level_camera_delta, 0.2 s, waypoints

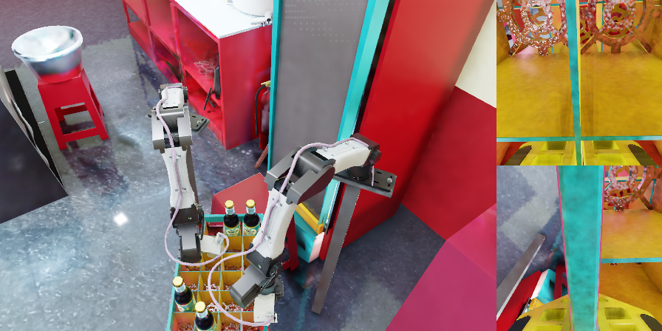R 48 1043 485, 4 100 6, -100 4 1, 8. L -180 1061 629, -5 100 3, -1 3 -100, 2. Camera 817, 0 72 70, 100 0 0

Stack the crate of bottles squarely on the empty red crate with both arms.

R488508479494498503492 L492501481498496503498
